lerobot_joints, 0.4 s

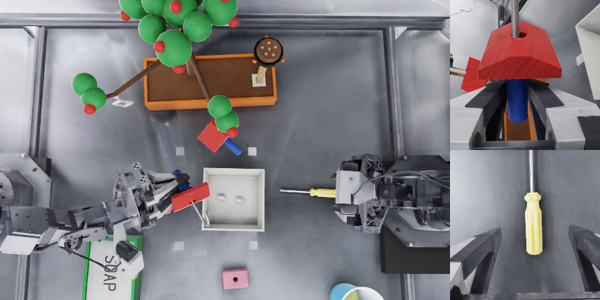R joints -4 -36 72 -1 27 0, 16 -257 74, 2 44 -90, 100 -6 0, 56. L joints -13 -8 53 120 42 -76, 30 59 196, 39 -88 -28, -51 5 -86, 13. Camera -6 -5 883, 14 -2 -99, 0 -100 2
{"right_j1.pos": -4.5, "right_j2.pos": -35.7, "right_j3.pos": 72.2, "right_j4.pos": -0.9, "right_j5.pos": 27.0, "right_j6.pos": 0.0, "right_grip.pos": 99, "left_j1.pos": -13.3, "left_j2.pos": -8.4, "left_j3.pos": 53.5, "left_j4.pos": 120.4, "left_j5.pos": 41.8, "left_j6.pos": -76.3, "left_grip.pos": 23}

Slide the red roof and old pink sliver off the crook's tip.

{"right_j1.pos": -4.4, "right_j2.pos": -35.6, "right_j3.pos": 72.2, "right_j4.pos": -0.9, "right_j5.pos": 27.0, "right_j6.pos": 0.1, "right_grip.pos": 100, "left_j1.pos": -11.6, "left_j2.pos": -10.5, "left_j3.pos": 52.7, "left_j4.pos": 124.2, "left_j5.pos": 44.5, "left_j6.pos": -59.9, "left_grip.pos": 0}
